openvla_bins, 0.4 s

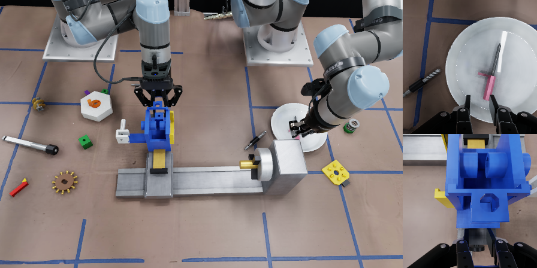R -123 -63 855, -3 78 62, -100 2 -7, 29. L 295 -1 859, -13 31 94, 99 -6 16, 28. Camera 792, 5 -49 -87

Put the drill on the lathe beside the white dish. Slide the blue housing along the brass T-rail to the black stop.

129 140 121 128 128 128 87 132 128 127 124 143 144 81
